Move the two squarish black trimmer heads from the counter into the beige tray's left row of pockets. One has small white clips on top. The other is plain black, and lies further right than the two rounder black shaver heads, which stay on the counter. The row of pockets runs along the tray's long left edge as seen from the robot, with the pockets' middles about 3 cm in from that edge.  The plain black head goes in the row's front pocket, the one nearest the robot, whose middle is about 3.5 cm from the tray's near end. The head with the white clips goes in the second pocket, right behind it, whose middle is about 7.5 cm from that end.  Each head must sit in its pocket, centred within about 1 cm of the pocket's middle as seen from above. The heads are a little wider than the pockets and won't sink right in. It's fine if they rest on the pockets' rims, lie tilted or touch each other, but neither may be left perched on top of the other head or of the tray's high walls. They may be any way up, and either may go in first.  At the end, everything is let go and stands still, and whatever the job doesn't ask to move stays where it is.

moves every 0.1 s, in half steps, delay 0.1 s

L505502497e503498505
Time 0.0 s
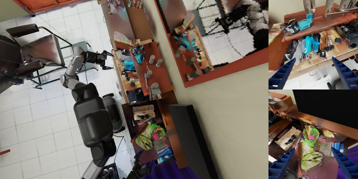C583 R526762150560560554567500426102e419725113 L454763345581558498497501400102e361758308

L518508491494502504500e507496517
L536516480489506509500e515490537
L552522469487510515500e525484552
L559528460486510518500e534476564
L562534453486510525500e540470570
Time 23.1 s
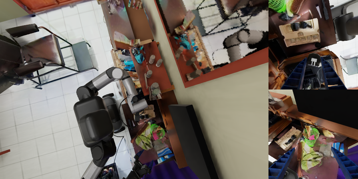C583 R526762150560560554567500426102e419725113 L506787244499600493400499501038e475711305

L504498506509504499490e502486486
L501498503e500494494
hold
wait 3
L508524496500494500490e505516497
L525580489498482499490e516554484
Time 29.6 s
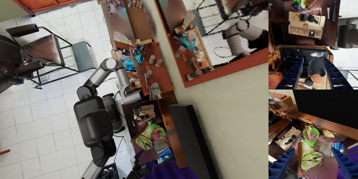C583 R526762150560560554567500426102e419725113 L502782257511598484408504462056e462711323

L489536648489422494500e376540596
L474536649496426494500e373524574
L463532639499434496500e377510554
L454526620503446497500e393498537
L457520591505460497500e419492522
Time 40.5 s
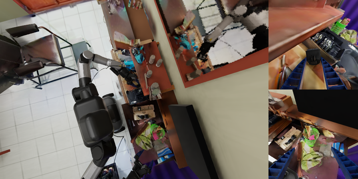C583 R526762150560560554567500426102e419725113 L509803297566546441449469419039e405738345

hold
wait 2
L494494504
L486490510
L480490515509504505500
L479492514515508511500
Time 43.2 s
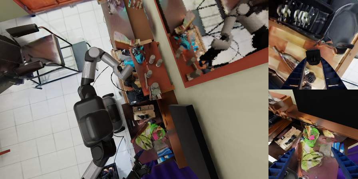C583 R526762150560560554567500426102e419725113 L492801300512598483426498433039e429720345

L492498498511508506500
L496498499507504504500
L497500497505502504500
L496500499505502504500
L494500500506504502500e510482495
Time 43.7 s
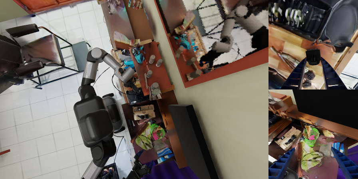C583 R526762150560560554567500426102e419725113 L491802300507599490423499436039e434720343

L494500500506502502500e508478496
L492498499505502504500
L494498500505504504500
L492500498503504503500
L494500498
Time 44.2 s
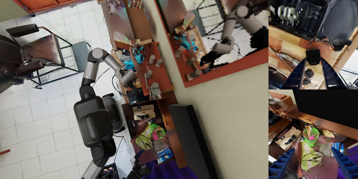C583 R526762150560560554567500426102e419725113 L489802300505600494422500438039e436718342

Le505486497
Le505486497
hold
hold
hold
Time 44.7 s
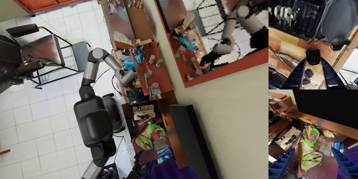C583 R526762150560560554567500426102e419725113 L489802300504600494421500439039e436716342

L500488500
L500476500
L501468498
L501480498
L499480497e499476496
L495476496e499470496
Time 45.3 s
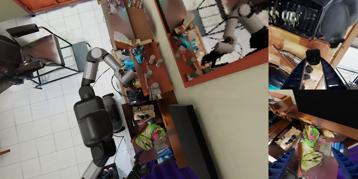C583 R526762150560560554567500426102e419725113 L489797299504600494421499439039e436713342

L497470497
L497470497
L496470494
L494472492
L492472491
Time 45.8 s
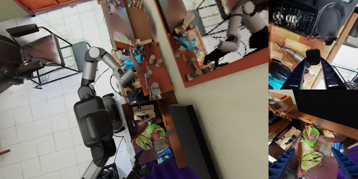C583 R526762150560560554567500426102e419725113 L487790298504600494421499438039e435708341

L492472493e496470494
L497482497e498474493
L500494500
hold
hold
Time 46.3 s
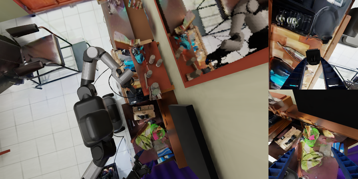C583 R526762150560560554567500426102e419725113 L486786297504600494421500439039e434704340

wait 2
L506500496502502501500e509500497
L518498478502510501500e531502489
L536498455503520499500e558502477
L548496430503530499500e582502462
L553496410504538501500e598504444
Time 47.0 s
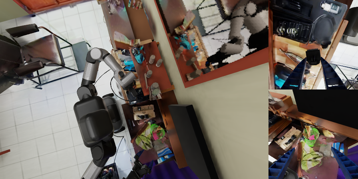C583 R526762150560560554567500426102e419725113 L491786290504600495415500447039e442704336

L552498393506542502500e607504425
L544500380506542502500e603502410
L533502374508544501500e594502398
L520504376508542501500e582502392
L508506385508538502500e564502395
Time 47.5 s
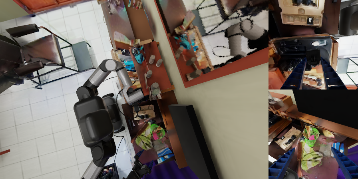C583 R526762150560560554567500426102e419725113 L501786262501600500402501481039e466705317

L500506403508532502500e548504406
L495506427508524502500e533504425
L495504456504516499500e517502453
L499500483503506499500e506500481
L501500496
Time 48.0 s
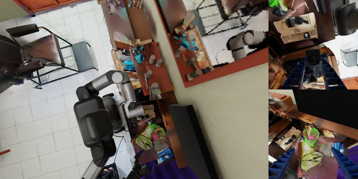C583 R526762150560560554567500426102e419725113 L501787243500600505400500503039e476706298

hold
hold
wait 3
L506522500e504516499
L516580497499496502500e515556492
L515648494499494504500e520602483
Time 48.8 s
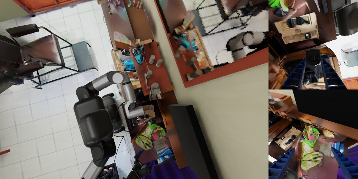C583 R526762150560560554567500426102e419725113 L502791242501600506400501503039e477709297

L501684492501494504500e516628478
L483674488e506622477
L477620488e497584482
L483552494e497536495
L494512498
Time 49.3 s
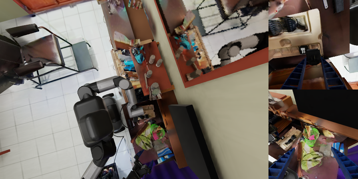C583 R526762150560560554567500426102e419725113 L502825240500600506400500500039e479733292

hold
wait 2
L498510499498500499500
L499518497
L496514501
L497514501e504486493
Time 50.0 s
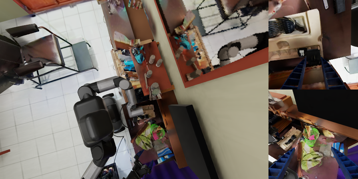C583 R526762150560560554567500426102e419725113 L502828240500600505400500500039e479734292

L500516500e505486491
L503510503
L501508503
L500510500
L500510500
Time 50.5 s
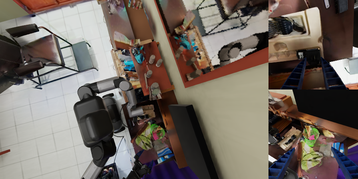C583 R526762150560560554567500426102e419725113 L502831240500600505400500500039e480733291

L498510499
L497506501500502500514
L497502501500502500510e503490499
L497500501500500500506e503490499
hold
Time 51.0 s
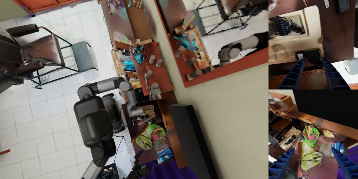C583 R526762150560560554567500426102e419725113 L502832239500600505400500500049e480733290

hold
hold
L500488500
L500476500
L502480501
L502480501500500500508
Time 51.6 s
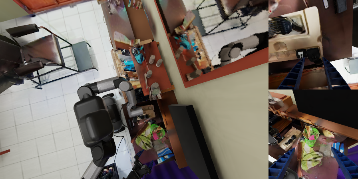C583 R526762150560560554567500426102e419725113 L502830240500600505400500500049e480731290

L500474500500500500508
L502480501499500497505
L502494501
Le502488494
Le502488494
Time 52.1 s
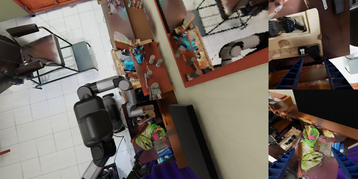C583 R526762150560560554567500426102e419725113 L502826240501600504400501500056e480729291

hold
hold
hold
L506488500
L512478502
L518474504
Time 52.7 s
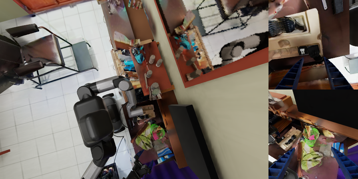C583 R526762150560560554567500426102e419725113 L502825240501600505400501500056e480727291

L519476506
L519474506
L520474504e501474496
L514482502e502476492
L513482504
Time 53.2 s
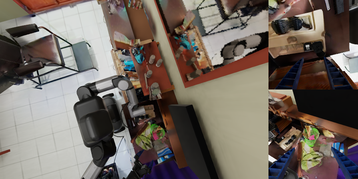C583 R526762150560560554567500426102e419725113 L506819240501600504400501500056e480723291

L515478507
L519474506
L511484504
L504494501
hold
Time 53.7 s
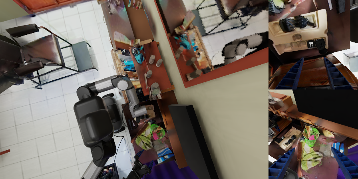C583 R526762150560560554567500426102e419725113 L509815241501600505400501500056e480720291

hold
hold
hold
hold
hold
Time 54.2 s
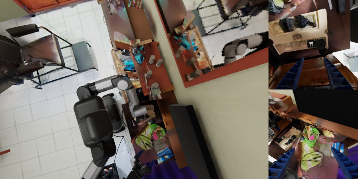C583 R526762150560560554567500426102e419725113 L509815241501600505400501500056e480720291

hold
hold
hold
hold
hold
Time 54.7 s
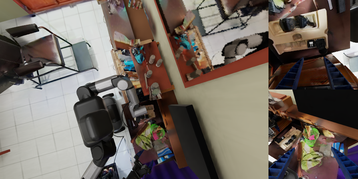C583 R526762150560560554567500426102e419725113 L509815241501600505400501500056e480720291

hold
hold
hold
hold
hold
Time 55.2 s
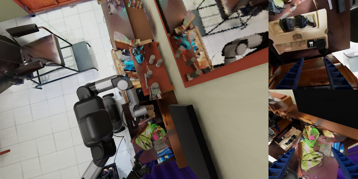C583 R526762150560560554567500426102e419725113 L509815241501600505400501500056e480720291

done
